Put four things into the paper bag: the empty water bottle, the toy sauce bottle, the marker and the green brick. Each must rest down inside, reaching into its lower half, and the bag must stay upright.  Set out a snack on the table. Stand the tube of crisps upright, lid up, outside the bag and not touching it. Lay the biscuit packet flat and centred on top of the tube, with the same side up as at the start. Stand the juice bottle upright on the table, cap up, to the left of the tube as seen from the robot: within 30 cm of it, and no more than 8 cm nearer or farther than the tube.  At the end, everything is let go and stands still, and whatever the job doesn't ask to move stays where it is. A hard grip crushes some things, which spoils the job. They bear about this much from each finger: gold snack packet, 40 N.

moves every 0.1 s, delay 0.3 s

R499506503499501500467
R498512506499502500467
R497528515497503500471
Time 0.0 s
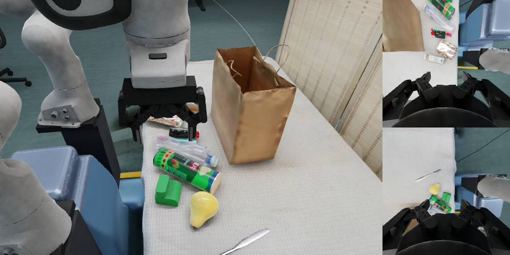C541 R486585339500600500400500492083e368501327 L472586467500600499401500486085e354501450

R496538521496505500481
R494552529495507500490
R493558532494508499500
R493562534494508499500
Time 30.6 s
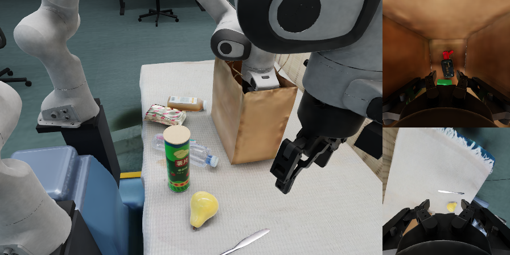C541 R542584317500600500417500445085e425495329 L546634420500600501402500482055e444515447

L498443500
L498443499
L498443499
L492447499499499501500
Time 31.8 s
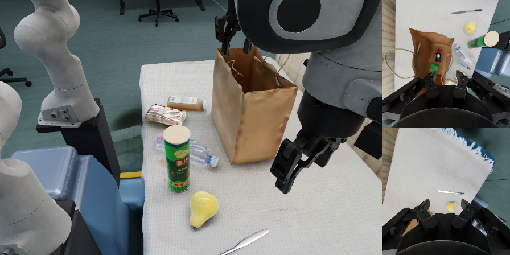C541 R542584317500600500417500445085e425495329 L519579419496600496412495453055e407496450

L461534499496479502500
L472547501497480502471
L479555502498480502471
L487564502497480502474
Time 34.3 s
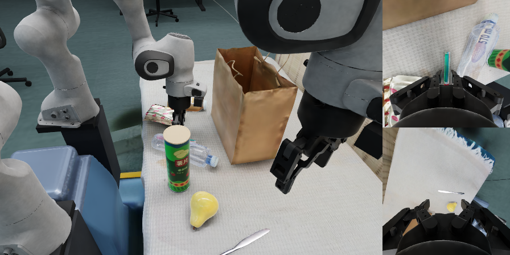C541 R542584317500600500417500445085e425495329 L488659419497598480484479403025e428503446

L500502499500500500478
L500502500500500501485
L500502500500500501485
L500502500500500500485
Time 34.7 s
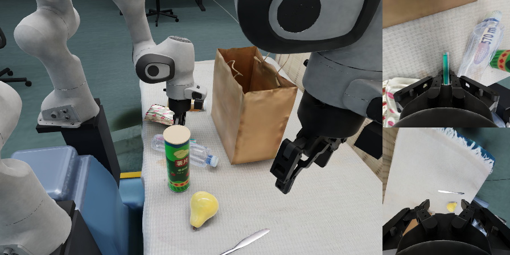C541 R542584317500600500417500445085e425495329 L488659419497598480484479403015e429504446

hold
hold
hold
hold
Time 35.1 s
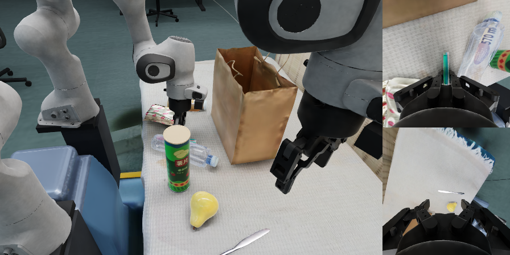C541 R542584317500600500417500445085e425495329 L488659419497598480484479403015e429504446

L500495500
L500489500
L500471499500498501490
L500459499500496501490
L503445498501488502490
L505442498502481503490
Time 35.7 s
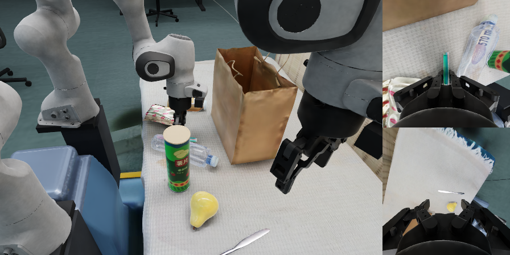C541 R542584317500600500417500445085e425495329 L489651418498598479486479403015e421500447

L508440497503476503490
L509441496503473503490
L509441496503472504490
L509441496503472504490
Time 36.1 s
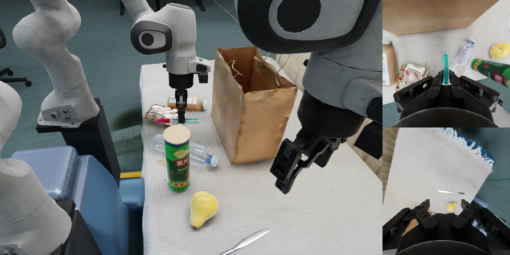C541 R542584317500600500417500445085e425495329 L491630417500598480512481403015e404495449

L511441496504473503490
L511443496504473503490
L516449497503472504490
L521455499503472504490
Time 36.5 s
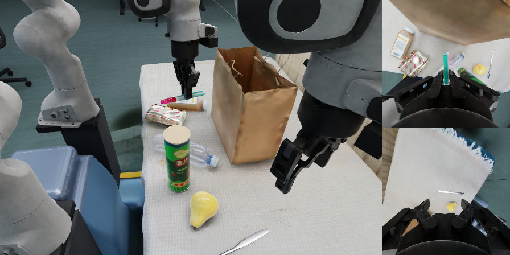C541 R542584317500600500417500445085e425495329 L496604415504599485552485416015e390493450

L530467501504472504490
L536474501504472504490
L545485504503472504490
L551491506503472503490
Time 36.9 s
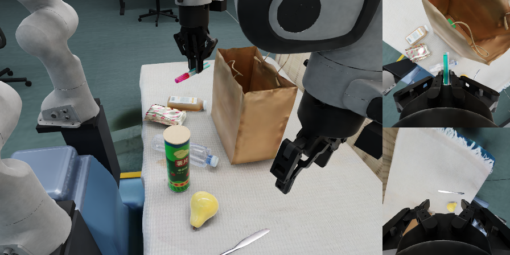C541 R542584317500600500417500445085e425495329 L506583414505600491586492450015e393493450

L557498507503473503490
L559501506503473504490
L553502506503476503490
L545501506503480503490
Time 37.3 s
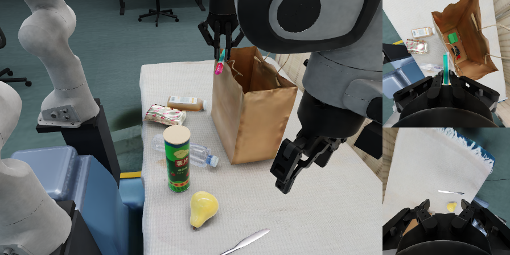C541 R542584317500600500417500445085e425495329 L527581416503600496599497490015e411497450

L527499503502487502490
L517498503502492501490
L506499502501496500490
hold
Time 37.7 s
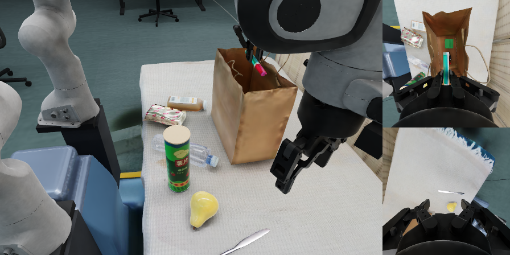C541 R542584317500600500417500445085e425495329 L544582418500600499599500515015e427503450

hold
hold
hold
hold
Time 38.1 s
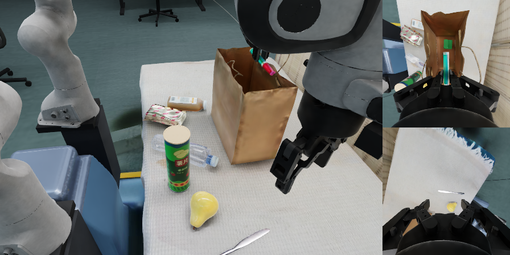C541 R542584317500600500417500445085e425495329 L545582418500600500598500517015e430504450

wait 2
L501507501
L501514501
L502532500
L502546500
L502557500
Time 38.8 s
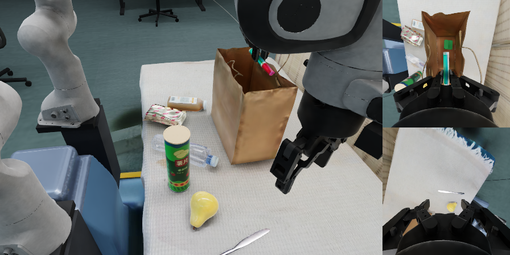C541 R542584317500600500417500445085e425495329 L544584419500600500598500518015e431505450

L502558500
L501557500e514511489
L501557500e515513486
L501557499
